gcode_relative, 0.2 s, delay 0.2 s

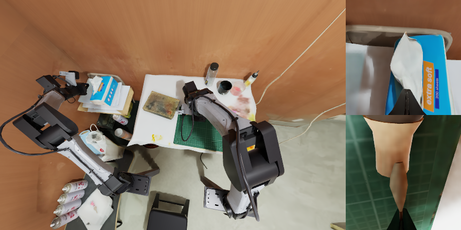R 381 -85 23, 18 -23 -96, 98 -3 19, 1. L 485 630 50, 79 4 -62, 7 -100 2, 0. Camera 133 -13 643, 34 12 -93, 15 -99 -7

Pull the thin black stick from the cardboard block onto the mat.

T1 G91 G1 X0.0 Y0.0 Z0.0 A0.0 B0.0 C0.0 S25.0
T2 G91 G1 X0.5 Y-0.4 Z0.1 A0.1 B0.1 C-0.1 S40.0
